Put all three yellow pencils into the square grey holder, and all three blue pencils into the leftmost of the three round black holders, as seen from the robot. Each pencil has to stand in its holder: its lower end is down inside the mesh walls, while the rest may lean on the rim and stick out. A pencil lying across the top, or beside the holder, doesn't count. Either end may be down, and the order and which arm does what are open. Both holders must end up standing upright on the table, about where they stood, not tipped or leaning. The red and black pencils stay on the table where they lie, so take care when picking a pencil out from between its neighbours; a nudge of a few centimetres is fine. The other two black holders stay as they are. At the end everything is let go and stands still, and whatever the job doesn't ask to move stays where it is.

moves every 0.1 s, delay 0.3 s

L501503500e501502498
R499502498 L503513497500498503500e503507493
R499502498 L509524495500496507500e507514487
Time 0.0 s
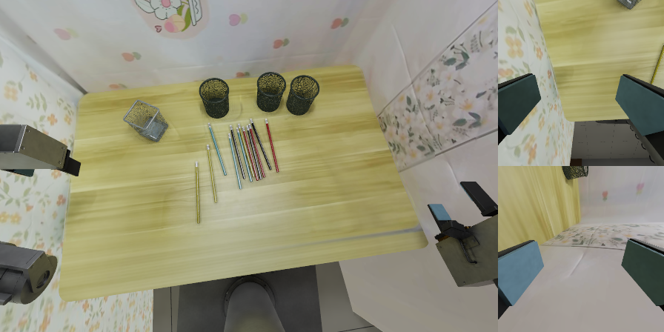C573 R610611269499535594501406535082e577593148 L402614282498600501600502503083e400588238

L515535491500496509500e511520480
L522542488502497509500e515524474
L530546484504497509500e518526467
L539547480506499508500e521526463
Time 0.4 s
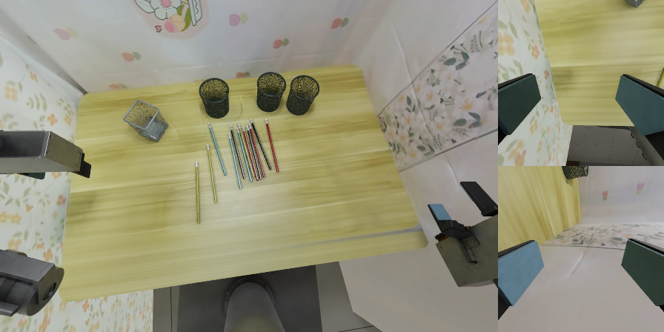C573 R610611269499535594501406535082e577593148 L406622281489599503599510508083e403593233

L548545476508501506500e522525458
L556540472510502502500e523522455
L563532469511503498500e524519453
L566523466511503495500e523515453
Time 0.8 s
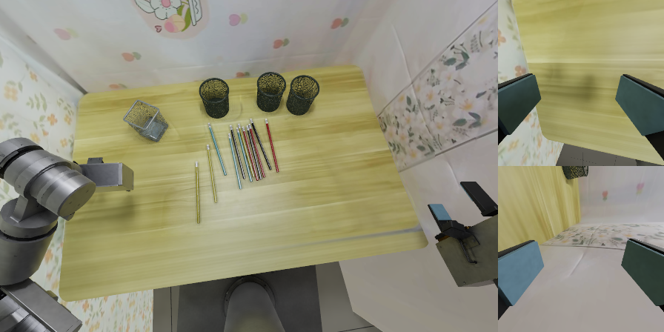C573 R610611269499535594501406535082e577593148 L423640275478597513597521513083e412602219

L566514465511503493500e522510455
L562505466510503491500e519507459
L552500470508503491500e515504466
L539498476505502492500e511502474
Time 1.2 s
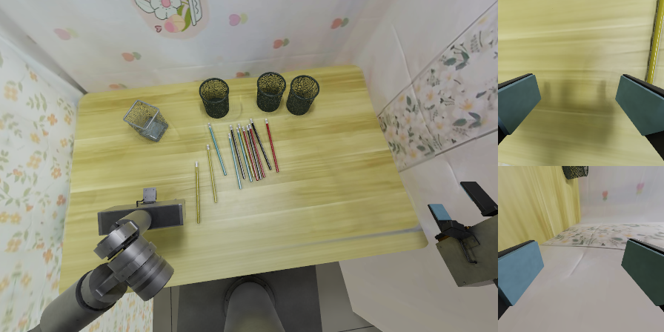C573 R610611269499535594501406535082e577593148 L448649265483594529598514513083e421609204

L522498485502501495500e506501484
L506501493e502500494
L498502498
L496502499
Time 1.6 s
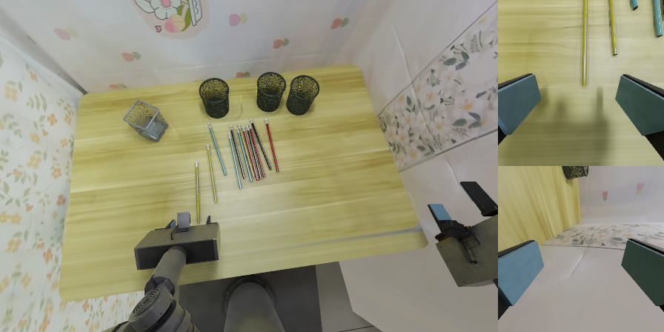C573 R610611269499535594501406535082e577593148 L469648255496591541599500511083e428610192

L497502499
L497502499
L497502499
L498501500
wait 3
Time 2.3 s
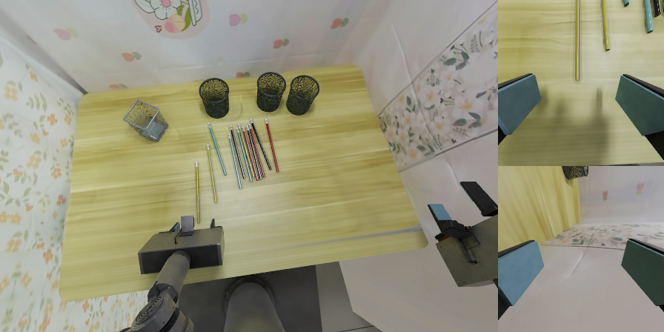C573 R610611269499535594501406535082e577593148 L471648254497591541599499510083e428610191

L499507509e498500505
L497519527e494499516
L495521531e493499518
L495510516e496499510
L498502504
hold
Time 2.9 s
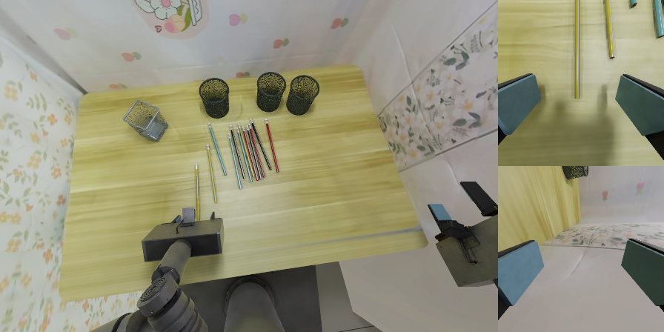C573 R610611269499535594501406535082e577593148 L469653261497591540599499510083e427610193

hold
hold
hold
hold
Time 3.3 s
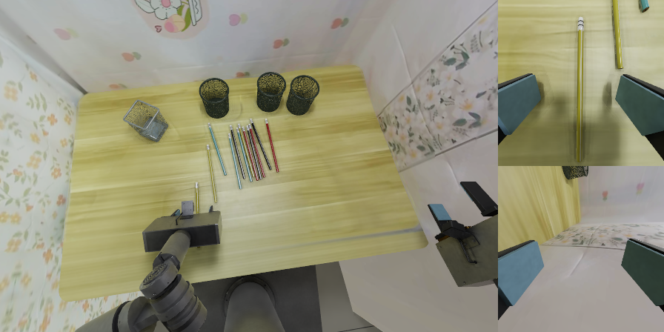C573 R610611269499535594501406535082e577593148 L468655263496591541599499511083e426610195

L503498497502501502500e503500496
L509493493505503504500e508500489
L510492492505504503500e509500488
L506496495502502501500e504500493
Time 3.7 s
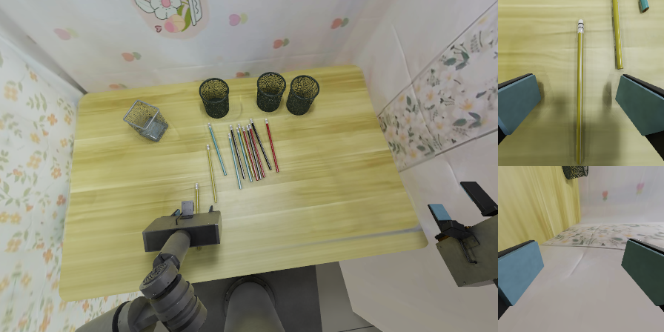C573 R610611269499535594501406535082e577593148 L468654264496591541599500511083e426610195

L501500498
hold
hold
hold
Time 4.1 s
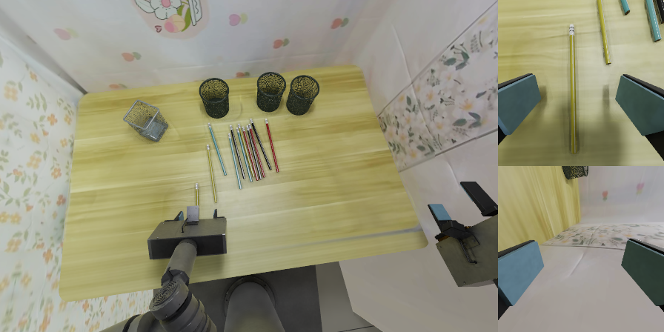C573 R610611269499535594501406535082e577593148 L471652261495589546600502507083e428610191

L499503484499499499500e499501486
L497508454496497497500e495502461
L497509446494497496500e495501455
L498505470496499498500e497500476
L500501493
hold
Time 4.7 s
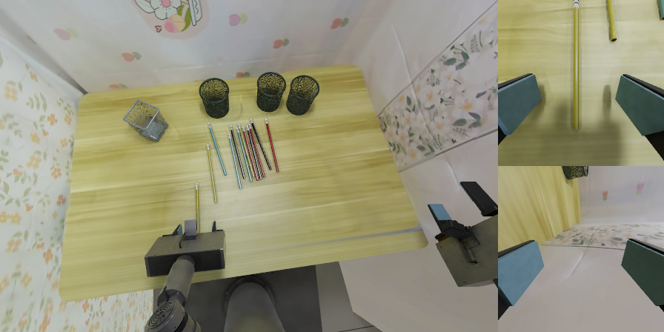C573 R610611269499535594501406535082e577593148 L471654250496590543600500510083e428611184

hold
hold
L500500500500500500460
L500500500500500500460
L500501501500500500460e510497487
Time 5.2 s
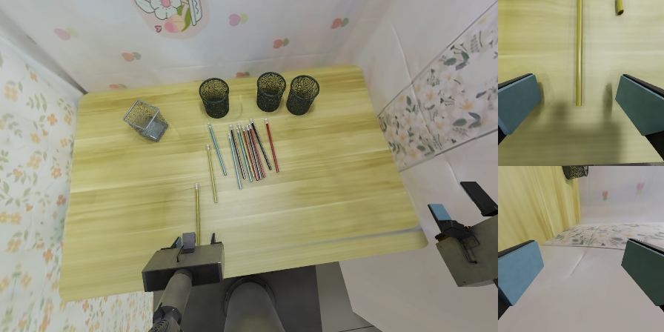C573 R610611269499535594501406535082e577593148 L470655245496591540599499511083e428610178

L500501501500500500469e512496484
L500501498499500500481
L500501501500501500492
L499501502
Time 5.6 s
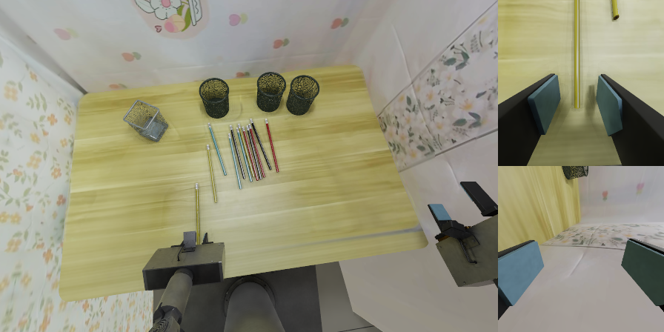C573 R610611269499535594501406535082e577593148 L471654246497591541600499510033e429610177

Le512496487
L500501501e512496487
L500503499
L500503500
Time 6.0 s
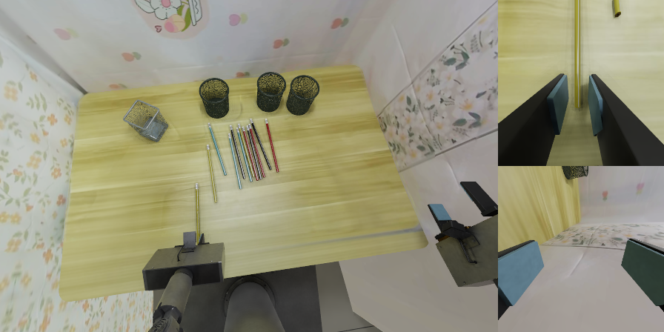C573 R610611269499535594501406535082e577593148 L471655246497591541600499509021e430610175

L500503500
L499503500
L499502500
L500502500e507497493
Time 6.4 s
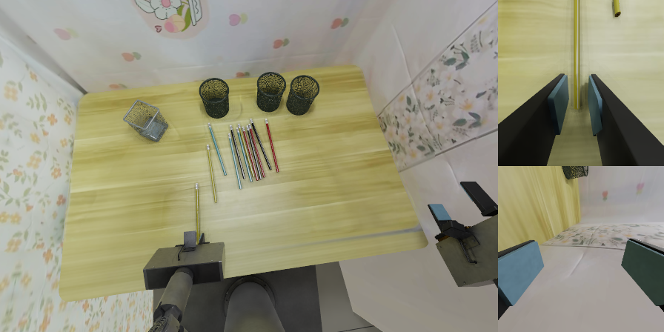C573 R610611269499535594501406535082e577593148 L471655246497591541600499510020e432609173

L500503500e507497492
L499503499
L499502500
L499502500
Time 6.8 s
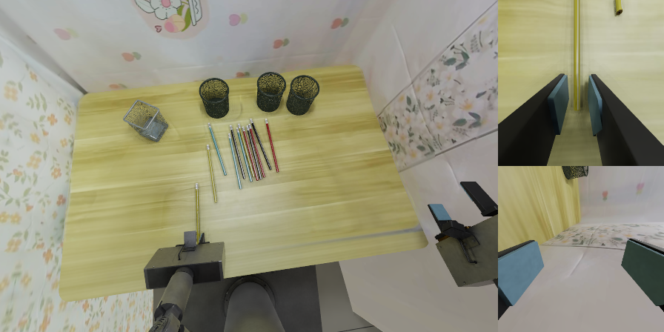C573 R610611269499535594501406535082e577593148 L471656246497591541600499510020e432609172

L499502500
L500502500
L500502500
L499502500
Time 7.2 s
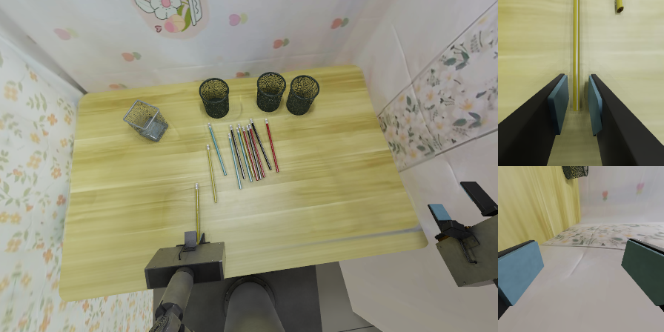C573 R610611269499535594501406535082e577593148 L471657246497591541600498510020e433609172

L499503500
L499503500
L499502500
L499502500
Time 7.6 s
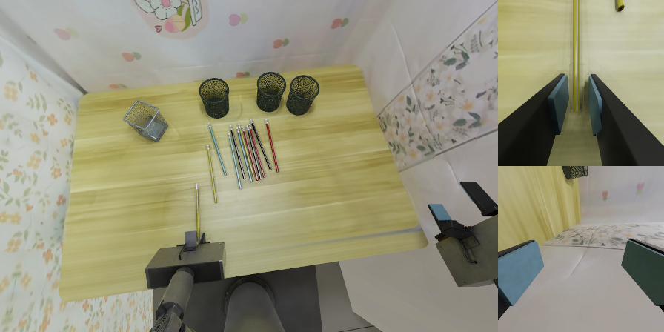C573 R610611269499535594501406535082e577593148 L471657246497591541600498510020e432609172

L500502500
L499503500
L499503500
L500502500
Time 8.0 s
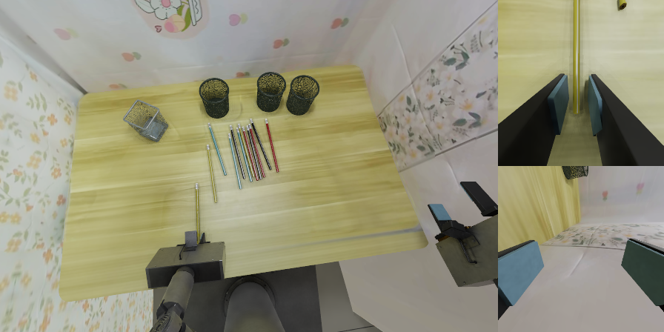C573 R610611269499535594501406535082e577593148 L471658246497591541600499510020e432609171

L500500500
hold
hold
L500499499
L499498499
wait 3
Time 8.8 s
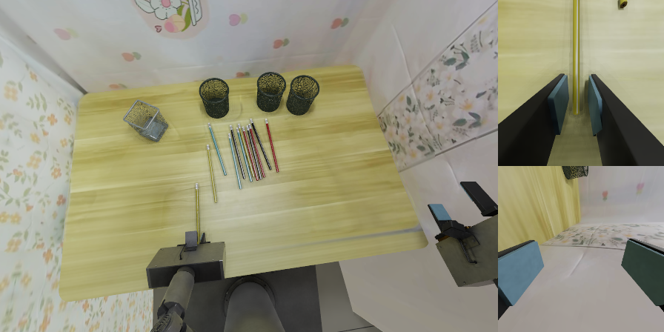C573 R610611269499535594501406535082e577593148 L471658246497591541600499510020e432609171

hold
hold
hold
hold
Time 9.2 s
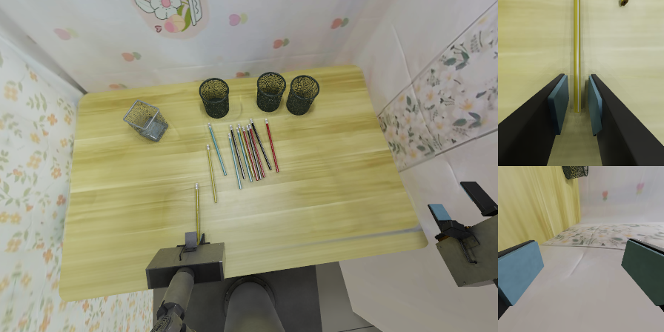C573 R610611269499535594501406535082e577593148 L471658246497591541600499509020e432609171

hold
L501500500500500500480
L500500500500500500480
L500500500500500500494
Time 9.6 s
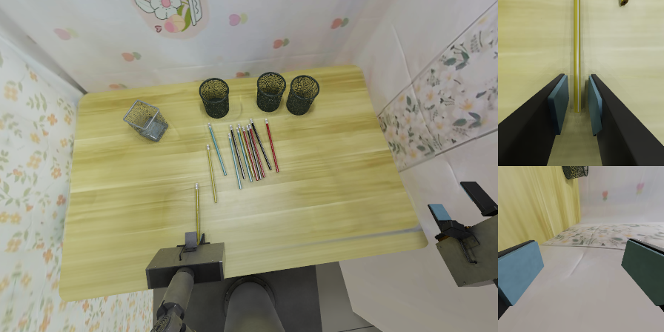C573 R610611269499535594501406535082e577593148 L471658246497591541600499509020e432609171

L500500500500500500494
L500500500500500500494
L500493499
L500486498
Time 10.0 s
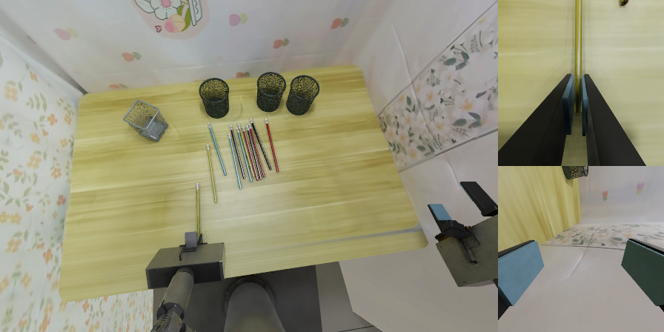C573 R610611269499535594501406535082e577593148 L471658246497591541600499509006e433608171

L496474514
L492465531
Re500500500 L496476524e513498517
Re500500500 L500493508e510497498
L495484515
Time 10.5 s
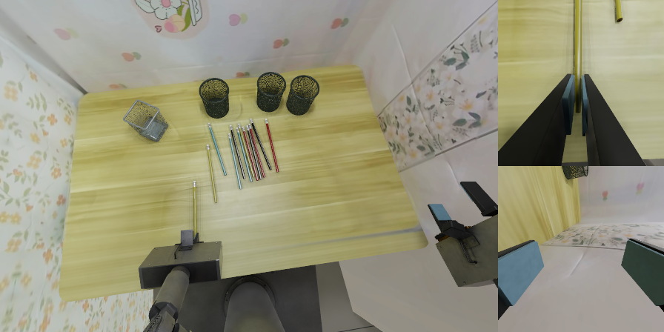C573 R610611269499535594501406535082e577593148 L469649251497591540600500509006e436608174

L491467531
L490460540
L490460539e502495558
L490459539e496492563
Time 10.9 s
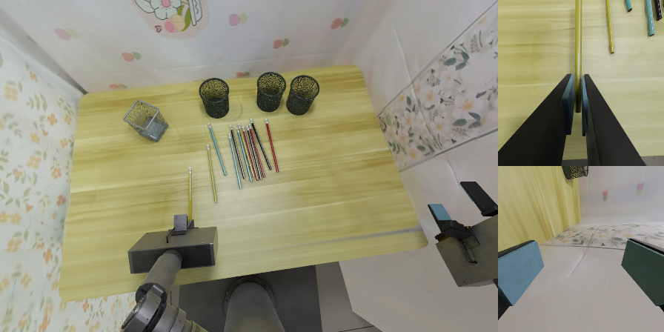C573 R610611269499535594501406535082e577593148 L466640259496591540600500509006e441607184

L489458541
L489459540
L490459539e495478557
L489459539e492474555
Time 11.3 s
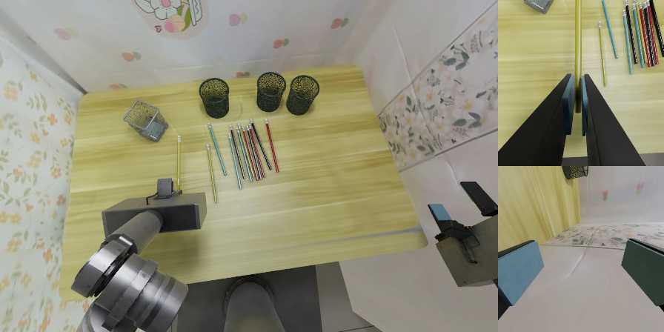C573 R610611269499535594501406535082e577593148 L462626272497592540600500509006e442603204

L488459540
L488459539
L489459538
L494475523e488479529
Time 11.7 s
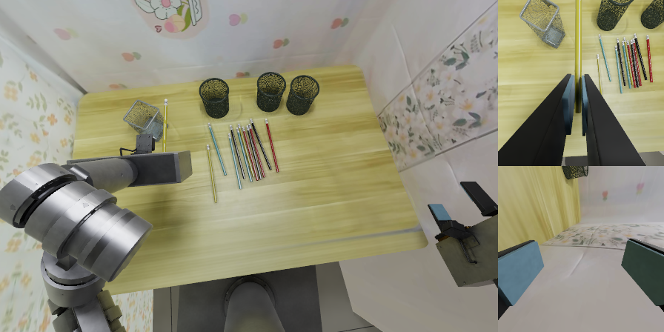C573 R610611269499535594501406535082e577593148 L457610288497591541600499509006e440594226

L498491507e489493512
L498499501
hold
hold
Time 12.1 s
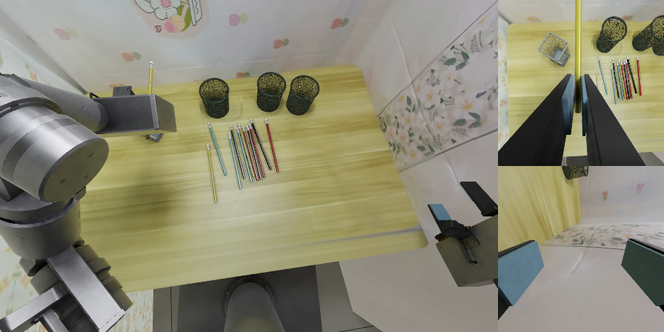C573 R610611269499535594501406535082e577593148 L453597299497591541600499510006e438584240

L500500501500499499494e500500500
L499500502500496497494e500500500
L498500505500493495494e499499501
L498501508500490493494e498499501
L497501510500487491494e498499502
L495500512500484489494e497498502
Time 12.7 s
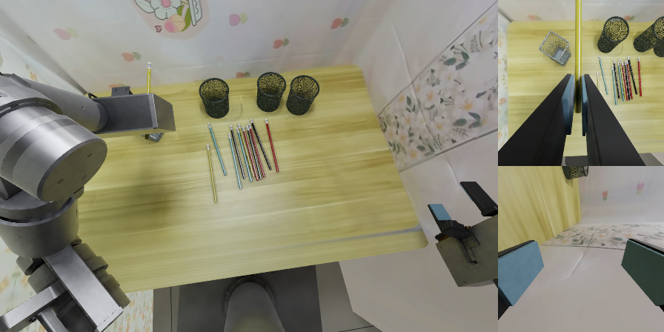C573 R610611269499535594501406535082e577593148 L453597300498591541599497513006e437584240

L494500515500481487494e497498502
L494500517500479485494e497498503
L493500517499477484494e497497503
L492500518499475482494e497497503
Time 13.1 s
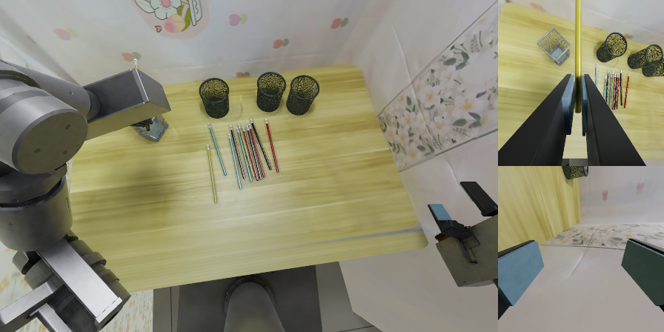C573 R610611269499535594501406535082e577593148 L451597305503591541592482534006e436583241

L491499520499473480494e497497503
L490499521498472479494e497497503
L489499521498472479494e497496503
L488498521497471478494e497497503
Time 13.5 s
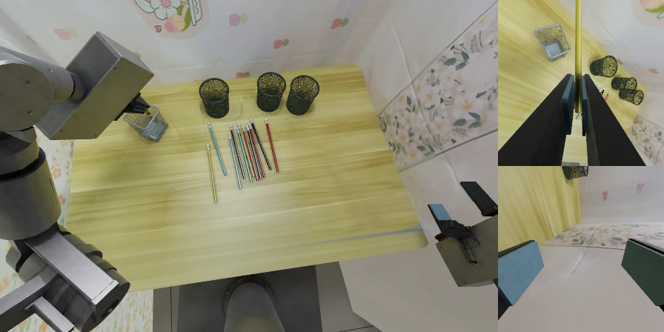C573 R610611269499535594501406535082e577593148 L448597312511589544567461563006e435582242

L487498521497470476494e497496503
L487498521497470475494e497497502
L486498520496471475494e498497502
L485497520496471475494e498496503
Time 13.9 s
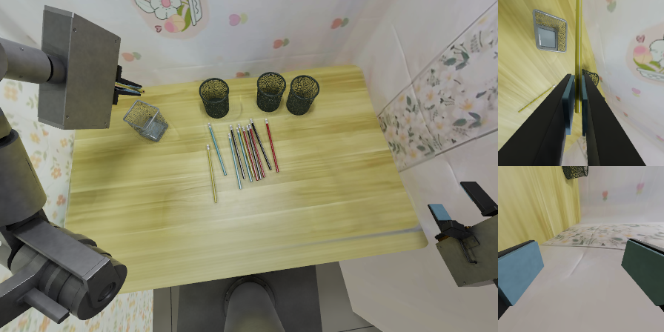C573 R610611269499535594501406535082e577593148 L443597322522584549511448585006e434580243

L485496519496472475494e498496503
L485497518495473475494e499496502
L484497517495475476494e499496503
L485497515496476477494e499497502
